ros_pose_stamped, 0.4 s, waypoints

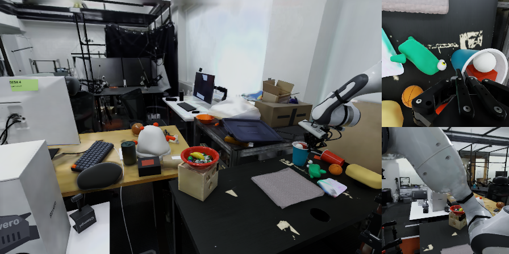R 525 -518 117, 22 -8 -97, 91 -35 23, 6. Camera 239 595 597, 72 -60 -35, -64 -77 0
pose: {position: {x: 0.5246, y: -0.5182, z: 0.1168}, orientation: {x: 0.819, y: 0.562, z: 0.066, w: 0.096}}
gripper: {position: 0.0057}

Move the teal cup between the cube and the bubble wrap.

pose: {position: {x: 0.5267, y: -0.5039, z: 0.1840}, orientation: {x: 0.818, y: 0.563, z: 0.065, w: 0.096}}
gripper: {position: 0.0004}
